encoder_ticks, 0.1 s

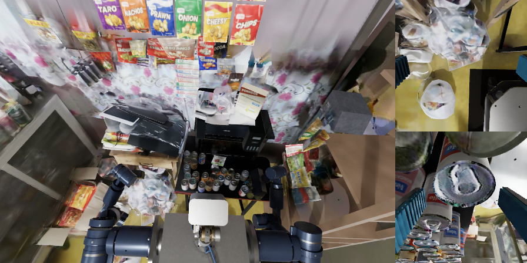R joints 129 -96 89 89 27 -122 -70, 383 -312 92, 1 45 -89, -100 0 -1, 64. L joints -107 -75 116 -133 -16 127 -37, 399 435 166, 29 2 -96, 2 -100 -1, 92. Camera -94 42 1306, 62 -1 -79, 3 -100 3
3515,952,3060,3057,2355,660,1257,64,826,1190,3365,533,1871,3494,1631,92

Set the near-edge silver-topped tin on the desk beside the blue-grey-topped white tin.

3493,966,3046,3040,2365,700,1249,58,822,1187,3369,535,1872,3496,1629,92
